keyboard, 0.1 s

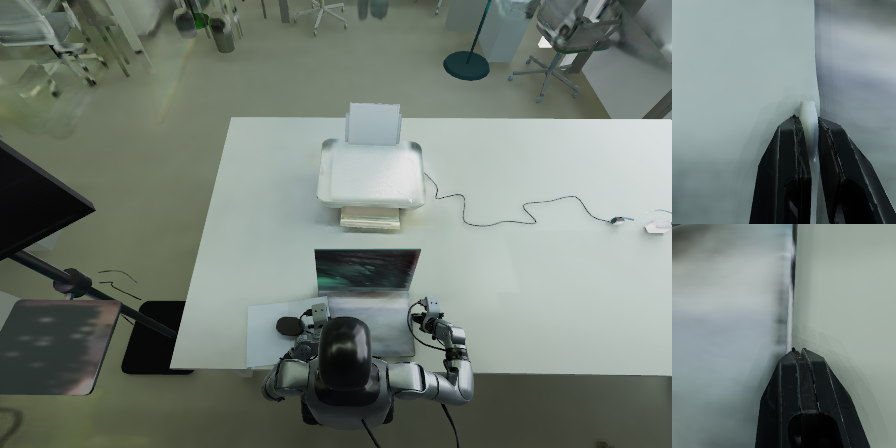R 269 1192 324, -38 78 50, 91 41 5, 0. L -41 1171 309, 9 77 63, 97 -20 11, 9. Camera 1204, -1 86 51, 100 1 0

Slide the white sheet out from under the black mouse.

R> a2 f1 s1 k1 j2 L> x9
